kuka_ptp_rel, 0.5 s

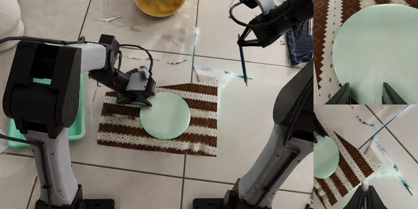R joints -16 119 118 -90 -30 -56, 398 -226 200, 12 48 -87, 66 -69 -29, 7. L joints -10 123 71 -43 51 97, 322 13 19, -18 -76 -63, -97 24 -2, 34. Camera 3 1 718, 39 -1 -92, -1 -100 1

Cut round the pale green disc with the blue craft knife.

R: PTP_REL {A1 -0.01, A2 -0.37, A3 -0.59, A4 0.56, A5 -0.46, A6 -0.37}
R: GRIP(0.0)
L: PTP_REL {A1 0.03, A2 -0.02, A3 -0.07, A4 0.04, A5 0.08, A6 0.03}
L: GRIP(34.8)
